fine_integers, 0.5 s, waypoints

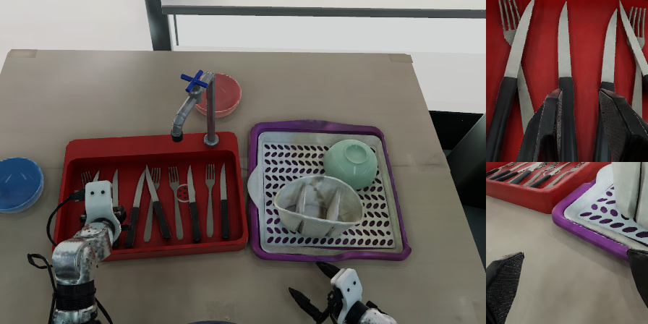R 249 -180 52, 68 67 -29, 65 -74 -17, 82. L 400 220 60, 72 2 -70, 9 -99 7, 28. Camera 12 2 885, 52 -6 -85, -3 -100 6
24887,-18013,5208,-20625,-6393,-14237,8200,40046,22007,5973,28660,1723,12146,2816

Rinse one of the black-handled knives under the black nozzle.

24886,-18013,5209,-20625,-6393,-14237,8200,40790,22428,5514,29599,1683,11688,2778
